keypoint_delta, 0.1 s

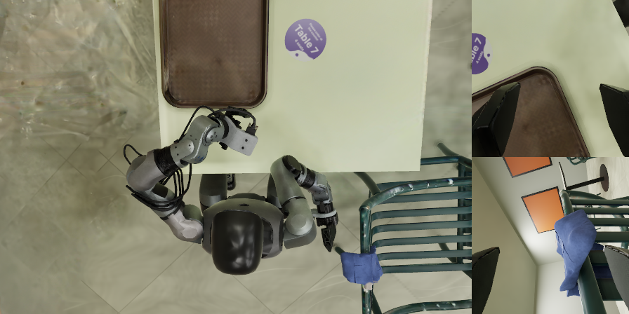R 255 1285 -580, 21 -6 -98, 29 96 1, 81. L -19 1107 -187, 49 87 -11, -42 12 -90, 65. Camera 1361, -3 97 -23, 100 3 0

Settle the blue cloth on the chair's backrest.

done
